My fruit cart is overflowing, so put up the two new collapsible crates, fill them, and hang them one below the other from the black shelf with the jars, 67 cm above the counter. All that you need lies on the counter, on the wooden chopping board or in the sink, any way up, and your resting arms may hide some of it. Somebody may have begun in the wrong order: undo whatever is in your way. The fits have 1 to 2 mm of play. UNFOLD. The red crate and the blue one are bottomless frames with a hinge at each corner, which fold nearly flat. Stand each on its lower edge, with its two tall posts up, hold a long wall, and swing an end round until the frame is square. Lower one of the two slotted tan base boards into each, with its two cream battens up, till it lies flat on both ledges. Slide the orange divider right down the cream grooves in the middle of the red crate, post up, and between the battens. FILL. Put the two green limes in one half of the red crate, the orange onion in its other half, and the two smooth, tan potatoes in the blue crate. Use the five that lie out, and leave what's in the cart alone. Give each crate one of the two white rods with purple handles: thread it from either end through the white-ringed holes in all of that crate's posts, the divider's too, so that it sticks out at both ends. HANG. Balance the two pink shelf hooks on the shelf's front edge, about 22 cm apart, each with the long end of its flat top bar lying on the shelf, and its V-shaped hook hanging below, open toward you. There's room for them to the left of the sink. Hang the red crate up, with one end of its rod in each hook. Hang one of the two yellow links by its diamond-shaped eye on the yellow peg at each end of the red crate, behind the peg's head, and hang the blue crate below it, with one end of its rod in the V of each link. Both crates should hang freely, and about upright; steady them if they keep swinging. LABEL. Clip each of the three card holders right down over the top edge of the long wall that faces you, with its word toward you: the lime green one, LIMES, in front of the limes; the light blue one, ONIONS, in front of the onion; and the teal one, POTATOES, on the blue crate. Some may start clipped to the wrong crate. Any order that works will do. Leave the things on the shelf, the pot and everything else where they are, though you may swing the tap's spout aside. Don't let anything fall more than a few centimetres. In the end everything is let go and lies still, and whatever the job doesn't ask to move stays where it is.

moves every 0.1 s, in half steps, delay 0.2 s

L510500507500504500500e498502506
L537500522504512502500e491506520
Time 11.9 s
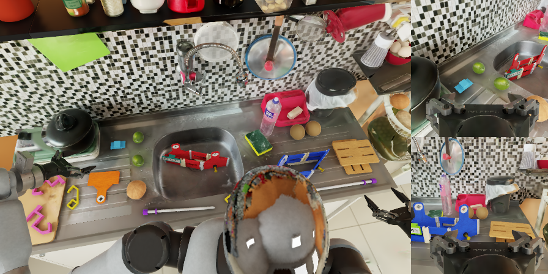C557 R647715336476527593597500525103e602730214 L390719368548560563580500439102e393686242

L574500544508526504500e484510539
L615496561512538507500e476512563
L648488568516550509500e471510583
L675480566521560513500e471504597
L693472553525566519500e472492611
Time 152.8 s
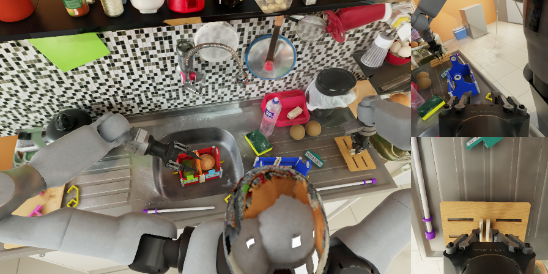C557 R661746391526597503485501599020e637623315 L496699350586549487471526408039e391624287

R403408471490456491490
R402410468491456489490
R396414470491454489490
R394420468491452489490
R390430466491450489490
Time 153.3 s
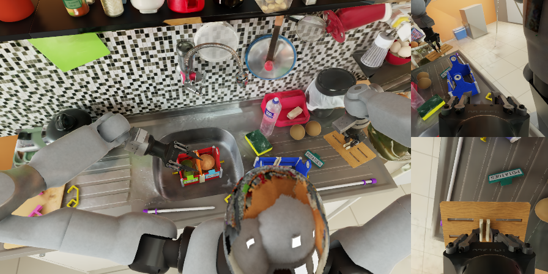C557 R641723385532595507454510588020e630606304 L496699350586549487471526408039e391624287

R386436466491448489490
R380450463491444487490
R380460463491444485490
R376478459489442485490
R374488459489442485490
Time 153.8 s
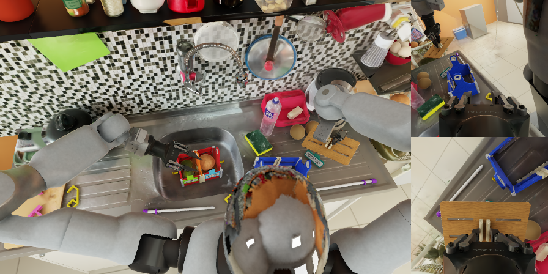C557 R612707376536592514421522557020e619594296 L496699350586549487471526408039e391624287

R374502459489442487490
R376508461489442487490
R404512469491456489490
R427512476492466492490e482506531
R463508488496482496490e503512526
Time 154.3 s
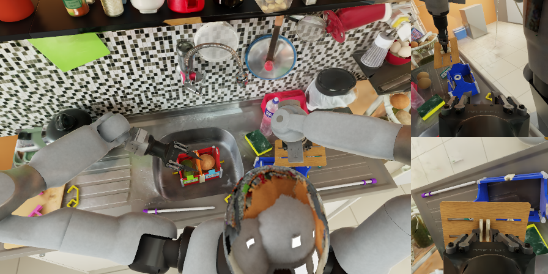C557 R582706367537590524407536511020e607589297 L496699350586549487471526408039e391624287

R484504495
hold
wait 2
R502516498
R502534496500502498490
R500554492
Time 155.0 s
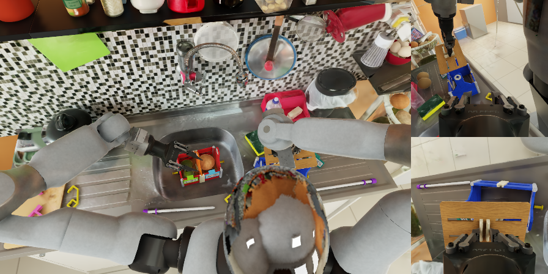C557 R575708365537589526408538500020e605590302 L496699350586549487471526408039e391624287

R502560496e513536559
R502562494e522546563
R498564492
R498562494
R500562494498500502490
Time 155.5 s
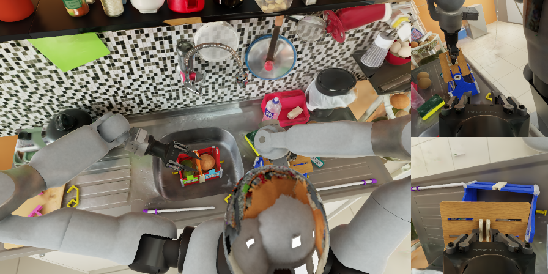C557 R575721365538589527408539501020e607596312 L496699350586549487471526408039e391624287

R502562494497500510490e544550537
R504562494497500518490e569556524
R505562490497502524490
R504562492497500524490
R506560492497502526490
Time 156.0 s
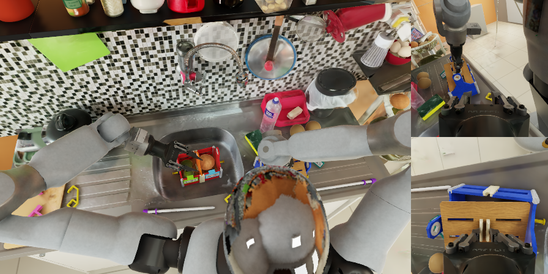C557 R575735365529592527405530500020e614606320 L496699350586549487471526408039e391624287

R506558492498502530490
R508554492498502530490
R509554490496502530490
R506544492497502518490
R506534492498504506490
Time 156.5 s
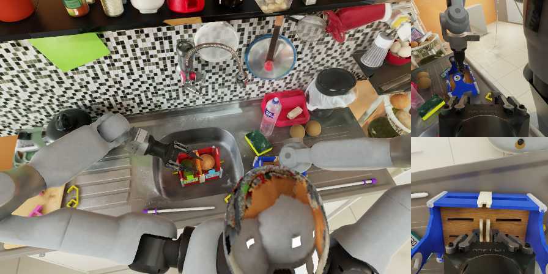C557 R575749365505596527400506499020e630617317 L496699350586549487471526408039e391624287

R500518496
R502508498
hold
hold
hold
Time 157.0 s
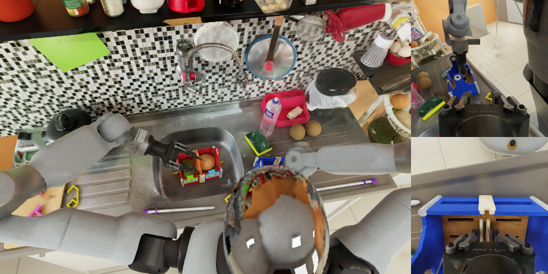C557 R576754364500597526400500500020e635621316 L496699350586549487471526408039e391624287

R500502498500500500517
R500502498500500500517
R500502498500500500514
hold
hold
hold
